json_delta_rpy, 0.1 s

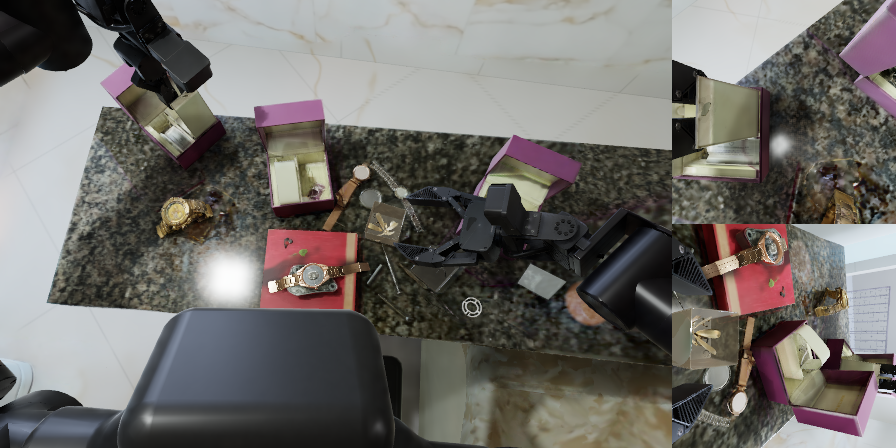R 338 -138 63, 18 84 -50, 98 -21 1, 79. L 517 260 103, 1 1 -100, -80 60 0, 11. Camera 113 -52 761, 29 4 -96, 9 -100 -1

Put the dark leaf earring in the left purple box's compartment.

{"right": {"position": {"x": 0.5, "y": 1.3, "z": -1.0}, "grip": 0.78}, "left": {"position": {"x": 0.5, "y": 0.1, "z": -4.4}, "grip": 0.05}}
